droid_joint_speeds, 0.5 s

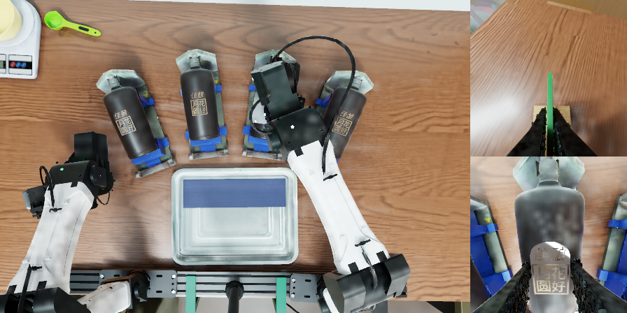R joints 25 118 103 -52 9 27, 461 -77 148, 41 0 -91, -9 -100 -4, 35. L joints 8 98 57 -58 -50 -105, 228 416 107, -23 74 -63, 95 32 3, 4. Camera 301 6 851, 4 0 -100, 3 -100 0

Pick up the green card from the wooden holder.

[0.00, -0.03, -0.03, 0.03, -0.01, -0.01, 0.34, 0.06, 0.00, 0.62, -0.47, 0.67, 1.28, 1.00]
